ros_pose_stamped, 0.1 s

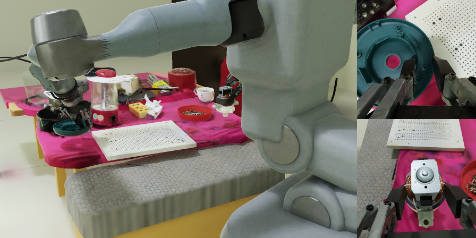R 326 -186 109, 21 67 -71, 95 -30 -1, 51. L 525 249 68, 28 -49 -83, -86 -51 1, 22. Camera -518 908 488, 66 -68 -31, -72 -70 -1
right_pose: {position: {x: 0.3257, y: -0.1861, z: 0.1093}, orientation: {x: -0.748, y: -0.546, z: -0.303, w: 0.227}}
right_gripper: {position: 0.0510}
left_pose: {position: {x: 0.5254, y: 0.2489, z: 0.0681}, orientation: {x: 0.830, y: -0.474, z: 0.252, w: 0.149}}
left_gripper: {position: 0.0224}

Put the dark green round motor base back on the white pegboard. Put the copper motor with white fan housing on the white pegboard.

right_pose: {position: {x: 0.3268, y: -0.1840, z: 0.1138}, orientation: {x: -0.744, y: -0.547, z: -0.307, w: 0.228}}
right_gripper: {position: 0.0102}
left_pose: {position: {x: 0.5260, y: 0.2501, z: 0.0715}, orientation: {x: 0.830, y: -0.473, z: 0.255, w: 0.147}}
left_gripper: {position: 0.0000}
